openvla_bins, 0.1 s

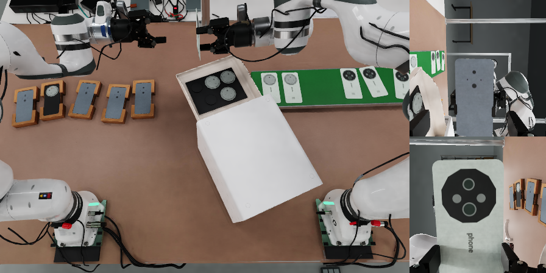R -18 -323 815, -99 7 9, 11 34 93, 73. L -137 -363 831, 100 -3 2, 0 -34 -94, 88. Camera 1047, -2 -35 -94

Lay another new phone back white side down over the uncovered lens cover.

118 128 127 128 126 128 181 130 128 128 128 128 128 251
